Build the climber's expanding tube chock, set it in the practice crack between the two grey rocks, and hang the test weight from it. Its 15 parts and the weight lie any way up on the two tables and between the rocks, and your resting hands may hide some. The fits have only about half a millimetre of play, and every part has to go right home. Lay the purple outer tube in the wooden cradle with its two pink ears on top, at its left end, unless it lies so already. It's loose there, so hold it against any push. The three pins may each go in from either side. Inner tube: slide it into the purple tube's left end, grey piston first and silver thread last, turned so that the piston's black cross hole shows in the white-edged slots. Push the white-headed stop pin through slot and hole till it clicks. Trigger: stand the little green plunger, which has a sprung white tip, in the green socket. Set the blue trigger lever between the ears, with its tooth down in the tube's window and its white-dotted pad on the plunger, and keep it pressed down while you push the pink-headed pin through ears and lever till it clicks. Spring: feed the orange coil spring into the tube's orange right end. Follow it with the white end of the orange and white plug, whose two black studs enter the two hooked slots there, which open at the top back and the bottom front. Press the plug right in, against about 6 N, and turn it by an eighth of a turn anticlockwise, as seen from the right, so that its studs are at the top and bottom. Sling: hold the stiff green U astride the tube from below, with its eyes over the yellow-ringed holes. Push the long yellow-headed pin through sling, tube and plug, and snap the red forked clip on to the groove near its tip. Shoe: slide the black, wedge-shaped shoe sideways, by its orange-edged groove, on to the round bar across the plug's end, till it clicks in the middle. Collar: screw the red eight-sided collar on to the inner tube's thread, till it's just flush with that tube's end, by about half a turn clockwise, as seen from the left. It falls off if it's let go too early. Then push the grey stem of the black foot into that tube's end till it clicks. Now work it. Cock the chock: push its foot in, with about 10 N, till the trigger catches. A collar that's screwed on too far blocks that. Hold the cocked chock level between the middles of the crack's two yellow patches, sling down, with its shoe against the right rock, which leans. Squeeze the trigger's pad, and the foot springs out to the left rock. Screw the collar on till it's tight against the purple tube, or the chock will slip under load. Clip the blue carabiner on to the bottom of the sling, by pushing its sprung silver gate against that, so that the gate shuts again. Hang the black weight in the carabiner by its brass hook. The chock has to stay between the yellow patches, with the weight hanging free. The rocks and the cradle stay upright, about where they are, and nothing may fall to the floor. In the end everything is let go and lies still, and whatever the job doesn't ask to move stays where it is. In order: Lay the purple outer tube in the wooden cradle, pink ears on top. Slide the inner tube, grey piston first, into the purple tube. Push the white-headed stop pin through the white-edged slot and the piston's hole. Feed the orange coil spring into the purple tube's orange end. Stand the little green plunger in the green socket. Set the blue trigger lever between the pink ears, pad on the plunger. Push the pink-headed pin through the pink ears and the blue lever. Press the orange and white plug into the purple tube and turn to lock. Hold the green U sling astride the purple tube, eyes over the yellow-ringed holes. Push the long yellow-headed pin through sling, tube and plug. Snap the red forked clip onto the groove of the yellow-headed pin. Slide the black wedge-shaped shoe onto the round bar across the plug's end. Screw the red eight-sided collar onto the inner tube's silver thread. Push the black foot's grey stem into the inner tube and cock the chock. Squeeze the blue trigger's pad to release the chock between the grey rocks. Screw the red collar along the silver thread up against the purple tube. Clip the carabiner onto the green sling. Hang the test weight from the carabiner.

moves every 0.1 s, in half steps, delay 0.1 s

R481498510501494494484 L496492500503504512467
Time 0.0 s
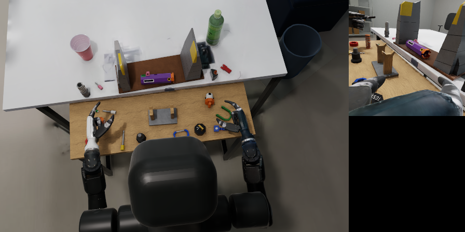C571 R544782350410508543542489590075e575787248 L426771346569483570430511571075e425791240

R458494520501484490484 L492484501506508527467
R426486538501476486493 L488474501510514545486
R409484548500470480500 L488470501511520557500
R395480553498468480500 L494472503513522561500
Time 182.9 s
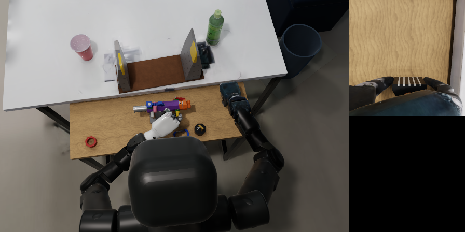C571 R550808377478598501485496599043e583769295 L500788348540553575577436504015e419783272

R492506495
R494502497
hold
hold
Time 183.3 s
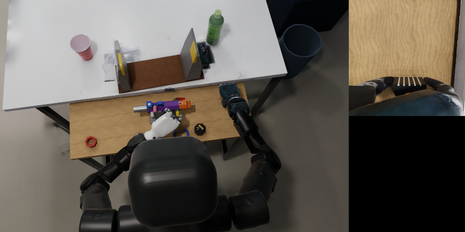C571 R549810376477597500486496599043e581771294 L500788348540553575577436504015e419783272

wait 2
R498506500
R498512500
R494516497
R496512498e477518490
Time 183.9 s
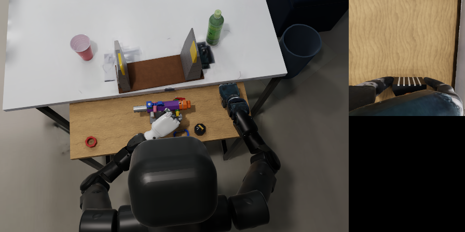C571 R549811376477597500486496599043e580772293 L500788348540553575577436504015e419783272

R496512500e473520488
R490518497
R490518495
R496508498
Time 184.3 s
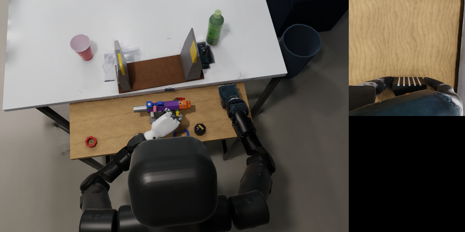C571 R549813376478597501486496599043e577774292 L500788348540553575577436504015e419783272

R498504498e492506495
R498504498e492506495
R496504498
R496504498
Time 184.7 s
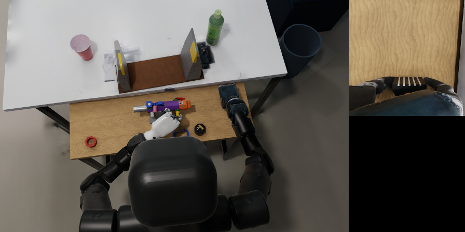C571 R549813376477597501486495599043e576775292 L500788348540553575577436504015e419783272

hold
R498502498500500502526
R498502500500500502526
R500502498500500500517
R500498500500500500506
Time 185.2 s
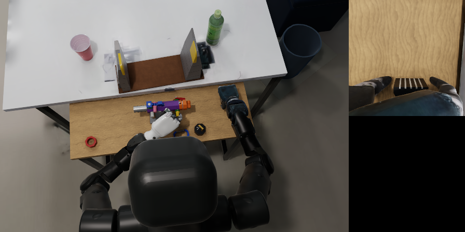C571 R549814376477597500486496599057e576775291 L500788348540553575577436504015e419783272

R500496502
R502496502
hold
R500496504
R500496504
R500496504
R500496502
R500498502
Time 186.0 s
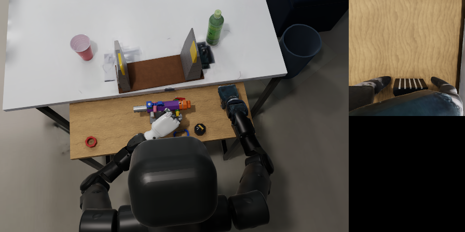C571 R549814376477597501486496599059e576775292 L500788348540553575577436504015e419783272

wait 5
R490482495503494494500
R481464492503490488500
R453448490508482481500
R437440490512478475500
R436438498517482465500e458504518
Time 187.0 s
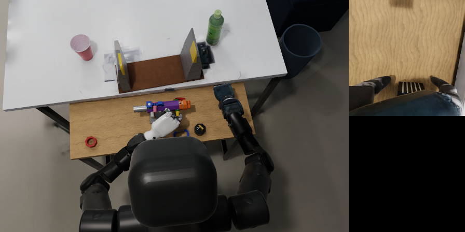C571 R543807374488599501477496597059e575774293 L500788348540553575577436504015e419783272

R447440505520488460500e446506521
R459462506516498457500
R479480510514506453500
R505504511508514453500
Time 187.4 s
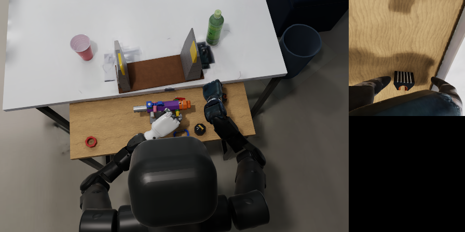C571 R538798375521597513472493596059e567775297 L500788348540553575577436504015e419783272

R519522508504516454500e440514499
R532540503502514456500e443524483
R529560495499512462500
R527562490497508470500
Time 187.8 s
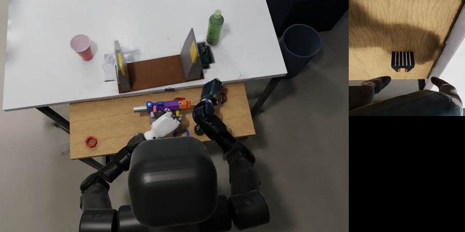C571 R545801378553584514482495598059e559776298 L500788348540553575577436504015e419783272

R527546492498504480500
R516524497501500490500e484514480
R506512497e484514482
R495512491
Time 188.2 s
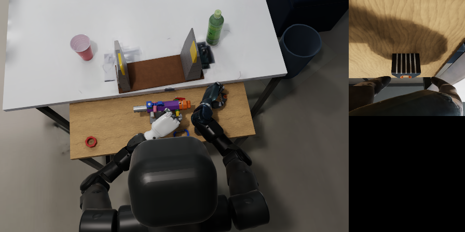C571 R550807377564576513484497599059e556778296 L500788348540553575577436504015e419783272

R495508493
R498504498
hold
hold
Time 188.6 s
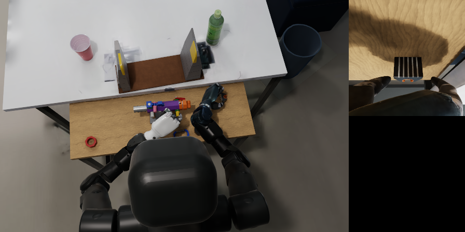C571 R550808377564576512484498599059e555779295 L500788348540553575577436504015e419783272

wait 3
R500506498
R500512498500502500500
R500512498
R500512498e471512483
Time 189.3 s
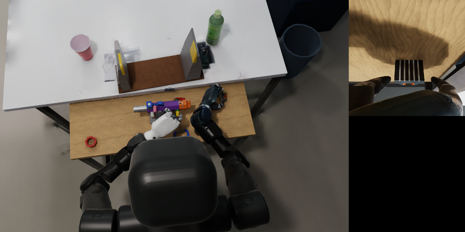C571 R550810376564576512484499599060e554780294 L500788348540553575577436504015e419783272

R502512500500504500500e468512481
R495520491496504504500
R491512493
hold
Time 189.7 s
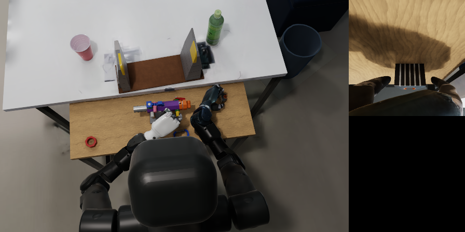C571 R550811376564576510486498599060e550781292 L500788348540553575577436504015e419783272

hold
hold
R498500500500500500460
R498500500500500500460
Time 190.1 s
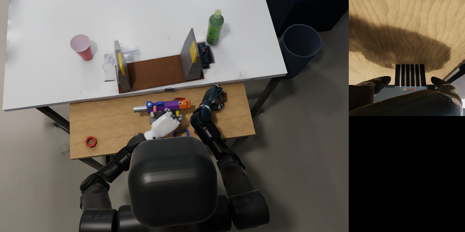C571 R550812376564576510486498599052e550781292 L500788348540553575577436504015e419783272

R500500500500500500460
R500498500500500500462
R500500500500500500462
R502500500500500500462
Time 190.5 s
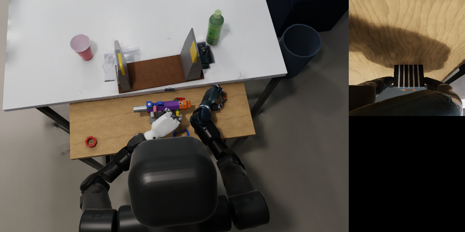C571 R550812376564576510486499599043e551781292 L500788348540553575577436504015e419783272

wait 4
R506480503498496504490
R512458505495492510490
R519456508492476521490
R519466510491460531490
R518470500491456531490e594490484
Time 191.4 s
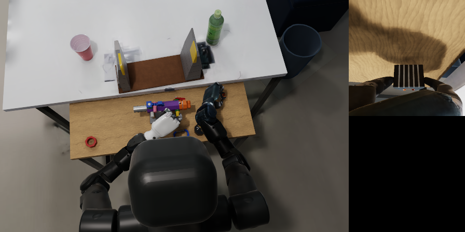C571 R547807377551585513471502596043e557780292 L500788348540553575577436504015e419783272

R517472488491456527490
R502472476493458528490
R497474468491460529490
R492476457487464531490e599460493
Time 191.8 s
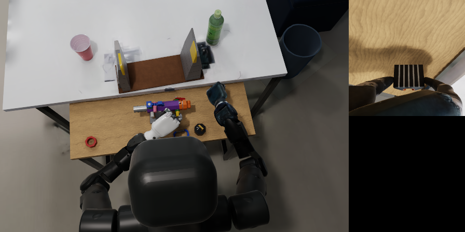C571 R545803374526595519445499583043e571778289 L500788348540553575577436504015e419783272

R490474453487466529490e601452495
R502470452486472527490
R501468450483476531490
R497468447479482534490e565460490
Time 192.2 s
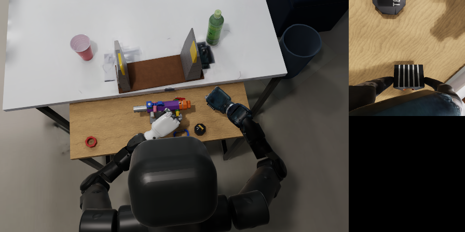C571 R538797363493599509425489566043e588771287 L500788348540553575577436504015e419783272

R495468447475488536490e565454492
R508464459473496534490
R507458466472500538490
R504454474470506541490e539470489
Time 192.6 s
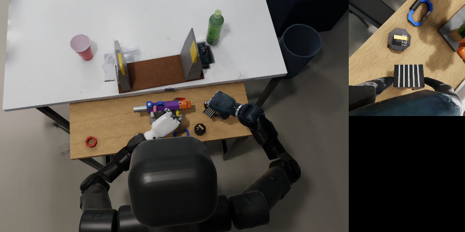C571 R534789352464593489424478562043e597765286 L500788348540553575577436504015e419783272

R508456481468512541490e537470489
R514456497469518537490
R511456507468522539490
R512458519468526539490
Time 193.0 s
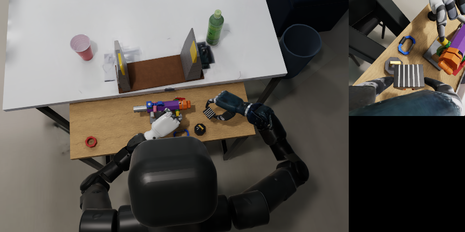C571 R533778348436572474438471573043e601762284 L500788348540553575577436504015e419783272

R518462526467528537490
R521464534469532535490
R520466540471534536490
R522472544471534536490
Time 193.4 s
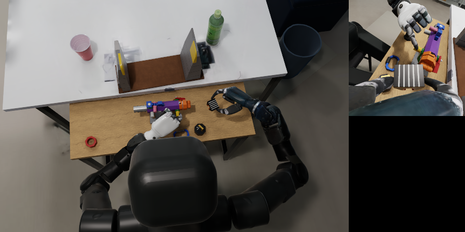C571 R537770354414546476463476590043e601763282 L500788348540553575577436504015e419783272

R526476547469534533490e492506501
R528482549469534533490e492506503
R532486551471536532490
R531492553471536530490
